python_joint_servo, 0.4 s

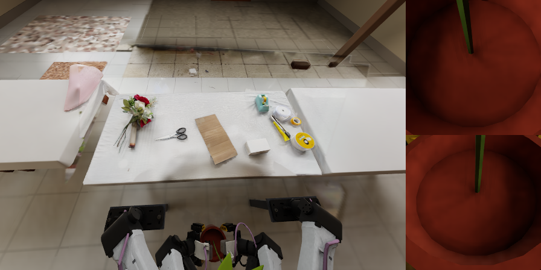R joints 138 169 40 74 38 38, -146 -40 193, 7 76 -65, 100 -6 4, 94. L joints -134 165 34 72 -26 -32, -140 59 192, -1 -64 -77, -100 6 -4, 94. Camera 65 72 971, 45 -5 -89, -4 -100 3
right.servo_j([2.402, 2.948, 0.696, 1.299, 0.655, 0.656])
right.gripper.move(0.094)
left.servo_j([-2.333, 2.872, 0.600, 1.251, -0.456, -0.558])
left.gripper.move(0.094)

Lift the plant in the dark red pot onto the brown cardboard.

right.servo_j([2.464, 2.641, 0.504, 1.136, 0.789, 0.738])
left.servo_j([-2.294, 2.510, 0.486, 1.131, -0.427, -0.526])
